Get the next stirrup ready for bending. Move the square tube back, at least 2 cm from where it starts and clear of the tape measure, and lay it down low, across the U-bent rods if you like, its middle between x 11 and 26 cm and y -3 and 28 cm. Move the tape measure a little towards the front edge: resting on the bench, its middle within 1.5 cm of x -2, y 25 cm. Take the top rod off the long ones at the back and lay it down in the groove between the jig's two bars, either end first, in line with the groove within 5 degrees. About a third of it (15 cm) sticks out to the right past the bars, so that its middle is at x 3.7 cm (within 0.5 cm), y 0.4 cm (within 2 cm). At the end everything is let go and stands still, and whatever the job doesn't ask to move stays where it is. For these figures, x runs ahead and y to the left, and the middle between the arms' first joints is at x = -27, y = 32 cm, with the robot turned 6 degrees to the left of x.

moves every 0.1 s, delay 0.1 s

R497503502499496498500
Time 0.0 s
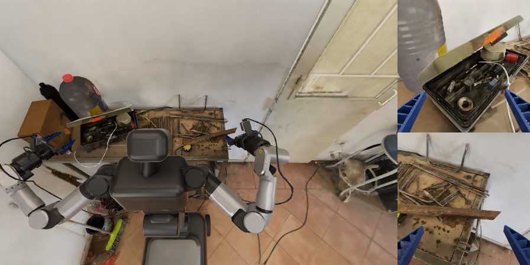C557 R545700383468556577592501538102e552693277 L313704379544524586589500454102e330710281

R494507504499493495500
R490513508497487492491
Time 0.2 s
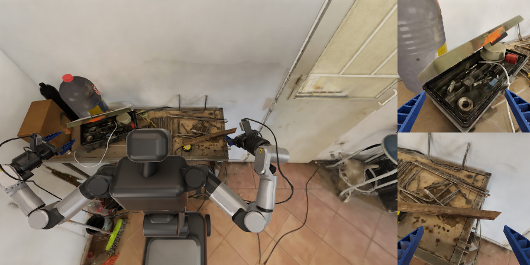C557 R544701384466557575591498542102e553693279 L313704379544524586589500454102e330710281

R486518511496482489491e512479518
R484519513496479488488e513474522
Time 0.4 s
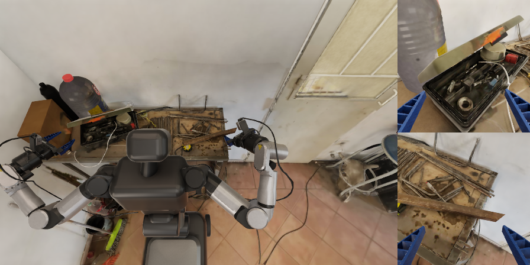C557 R541704386462562569583491555094e556689282 L313704379544524586589500454102e330710281

R485522512494479488492
R484522512494479488489
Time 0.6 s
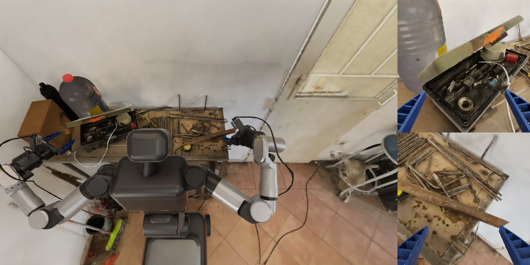C557 R538707388458566562576487564089e558686286 L313704379544524586589500454102e330710281

R484521513495479487492
R484520513496479487489e509476534
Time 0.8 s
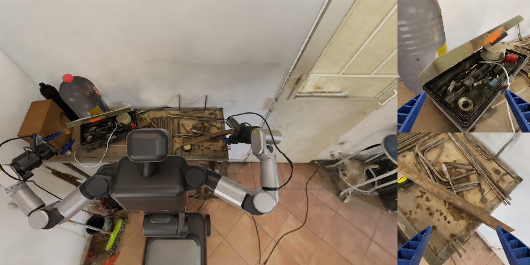C557 R534713391456574551560482578080e561681294 L313704379544524586589500454102e330710281

R484521513495478487492e506474536
R485522512495479487489
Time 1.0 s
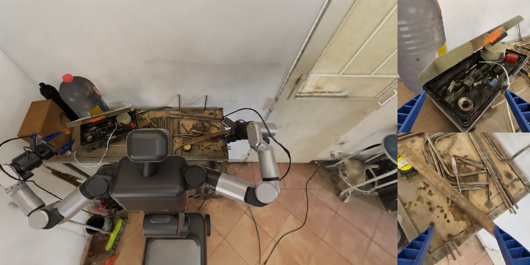C557 R531717394456579542544479587073e562676302 L313704379544524586589500454102e330710281

R485522512495479487492
R485521512495479487489
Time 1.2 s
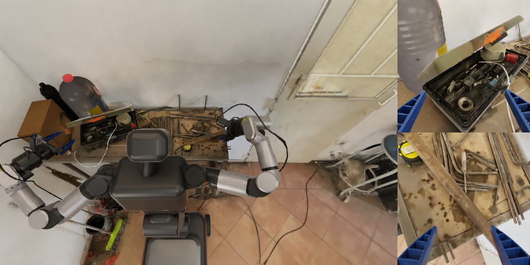C557 R528721397458585533528478593066e563672310 L313704379544524586589500454102e330710281

R485521512495479487493
R485521512495479486489
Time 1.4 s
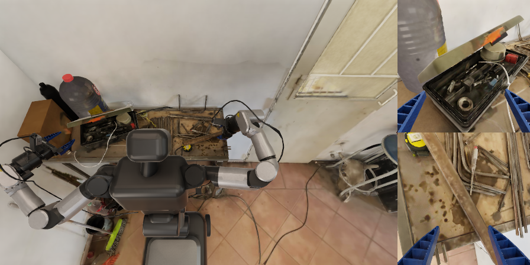C557 R525724399461588526515478596061e563670317 L313704379544524586589500454102e330710281

R485521512495478486492
R485520512495479487490
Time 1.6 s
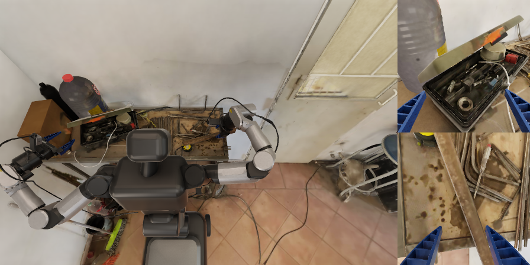C557 R521730402468594515493481598052e561667329 L313704379544524586589500454102e330710281

R486520511495481488493
R489515508496485491493
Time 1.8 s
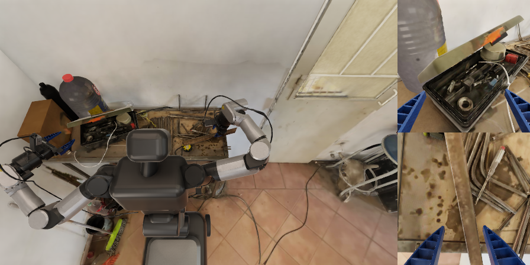C557 R518734405475596508477486596046e559665337 L313704379544524586589500454102e330710281

R493511505497490493500
R498506502499495497500
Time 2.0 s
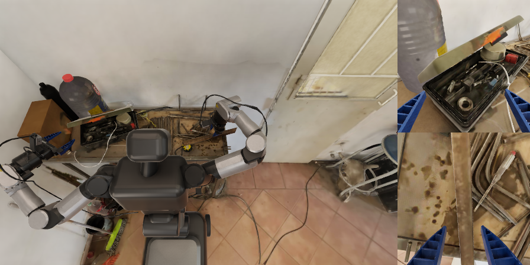C557 R517736406480598505470489595043e557664342 L313704379544524586589500454102e330710281

R500503500
hold
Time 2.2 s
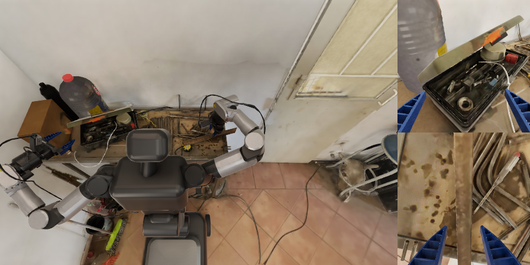C557 R517736406480598504468489594042e556664343 L313704379544524586589500454102e330710281

hold
hold
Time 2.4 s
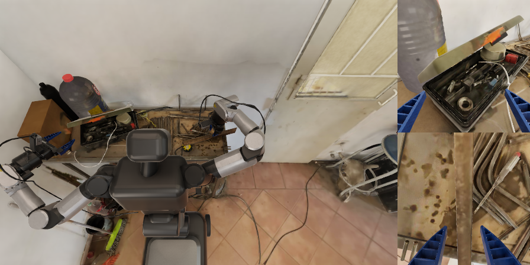C557 R517736406480598504468489594042e556664344 L313704379544524586589500454102e330710281

R501509502496500499500
R502517504493500498500
R502527504492499497495
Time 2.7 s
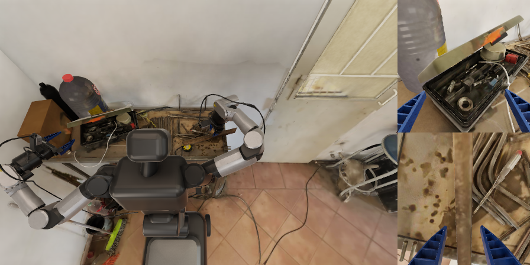C557 R517740407481598500468494594042e555664347 L313704379544524586589500454102e330710281

R503532503493499498495
R502528501496500499500
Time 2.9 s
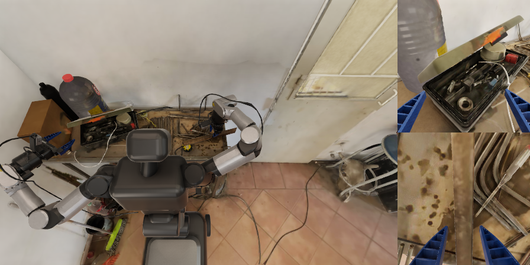C557 R517746408482598495467499594038e553665351 L313704379544524586589500454102e330710281

R501521499
R500513499
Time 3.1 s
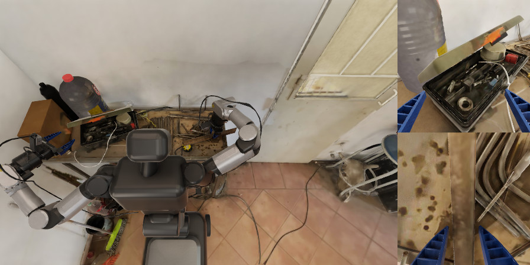C557 R518750408482598494467499595038e553666352 L313704379544524586589500454102e330710281

R499508499
R499503500500499499462
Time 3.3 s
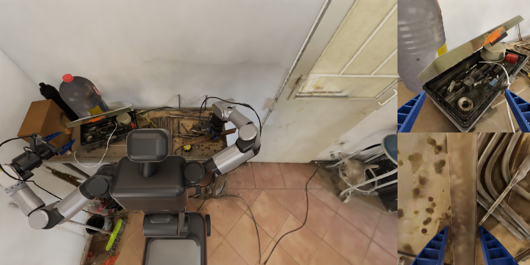C557 R518752408482598494467500595038e553666353 L313704379544524586589500454102e330710281

R500501499500499499462e497496501
R499501499500500500474
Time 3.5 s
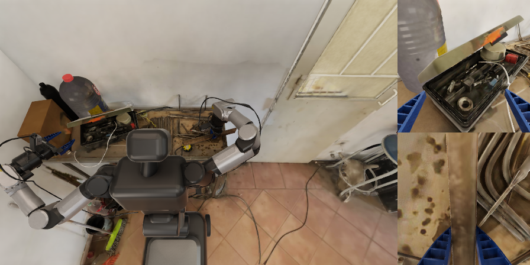C557 R518752408483598494467500594027e552666353 L313704379544524586589500454102e330710281

R500501499500500500474
R499500499499500500474
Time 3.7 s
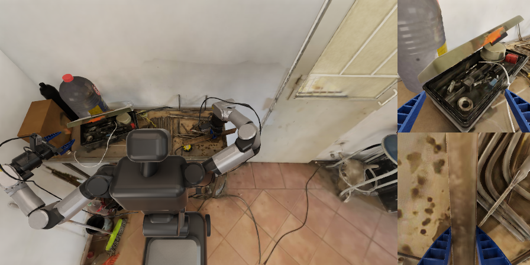C557 R518752408483598494467500595027e552666353 L313704379544524586589500454102e330710281

R499500499
R500501499
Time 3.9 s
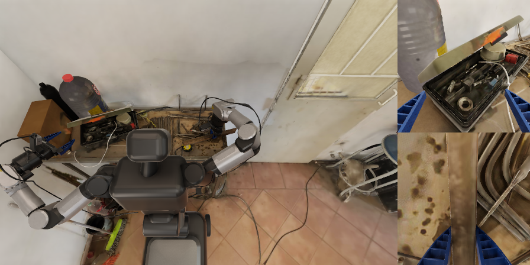C557 R518752408483598494467500595027e552666353 L313704379544524586589500454102e330710281

R499501500
R499500500
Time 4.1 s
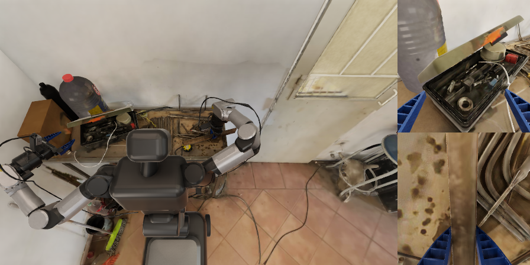C557 R518752408483598494467500595027e552666353 L313704379544524586589500454102e330710281

R500491500501500498490
R500481500501501496490
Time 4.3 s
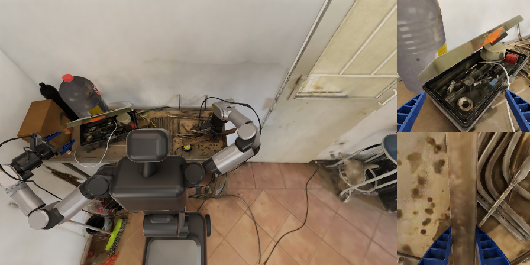C557 R518751407484599494468501595027e552665353 L313704379544524586589500454102e330710281

R494469509503505494490
R488463519504509493490
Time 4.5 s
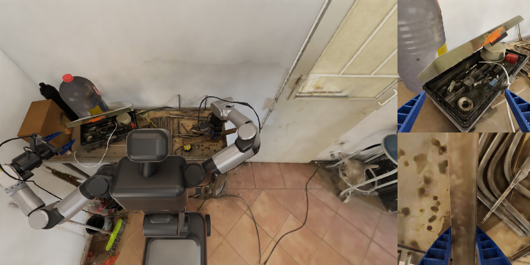C557 R518746408489599494472502596027e550663354 L313704379544524586589500454102e330710281

R474476534503514496490
R466492545502520499490
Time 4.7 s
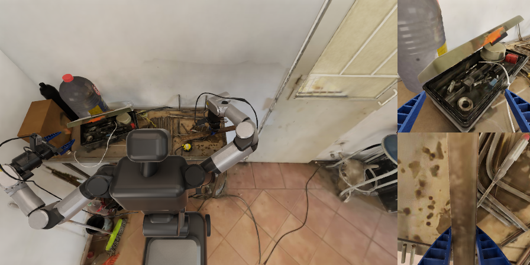C557 R513741413492600497482501598027e546662358 L313704379544524586589500454102e330710281

R465500544501520500490e460492535
R470503540501519500490e460494531
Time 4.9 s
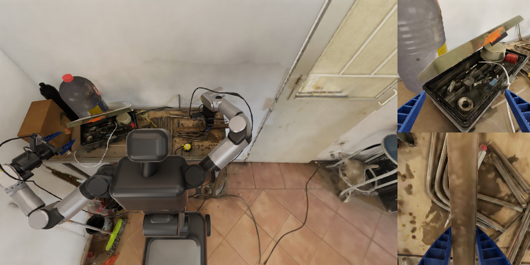C557 R505742422490600498498502600027e538660365 L313704379544524586589500454102e330710281

R483510529502512499490
R491518516501504500490
